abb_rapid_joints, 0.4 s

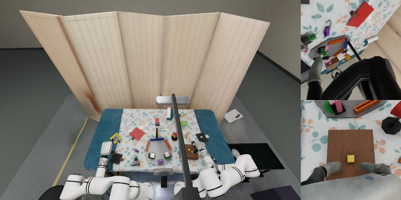R joints 19 -67 12 -115 -46 60 -31, 337 -301 100, 7 49 -87, 99 -13 0, 37, tips 1 92 121, -11 127 144, -15 84 77, -31 79 71, -50 84 67. L joints -5 -65 -4 -99 86 86 7, 342 371 208, 46 -70 -55, 84 15 52, 102, tips 35 67 144, 43 157 141, 39 79 81, 55 75 68, 71 79 61. Camera -112 74 1216, 70 -1 -72, -2 -100 -1
T_ROB_R: MoveAbsJ [19.4,-67.2,11.8,-114.9,-46.3,59.7,-31.0], vmax, fine, tool0;
T_ROB_R: g_MoveTo 37.2;
T_ROB_R: Set_thumb [0.6,92.0,120.9];
T_ROB_R: Set_index [-10.9,126.8,144.5];
T_ROB_R: Set_middle [-14.6,83.6,77.5];
T_ROB_R: Set_ring [-31.3,78.8,71.1];
T_ROB_R: Set_little [-49.9,83.9,66.8];
T_ROB_L: MoveAbsJ [-5.1,-65.5,-3.7,-98.6,85.8,86.2,7.3], vmax, fine, tool0;
T_ROB_L: g_MoveTo 102.0;
T_ROB_L: Set_thumb [34.6,67.0,143.7];
T_ROB_L: Set_index [42.8,157.3,140.5];
T_ROB_L: Set_middle [38.7,79.4,80.5];
T_ROB_L: Set_ring [54.7,74.7,68.1];
T_ROB_L: Set_little [70.6,78.8,61.4];

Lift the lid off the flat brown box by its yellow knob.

T_ROB_R: MoveAbsJ [19.6,-71.3,11.3,-112.0,-47.2,60.2,-31.3], vmax, fine, tool0;
T_ROB_R: g_MoveTo 36.6;
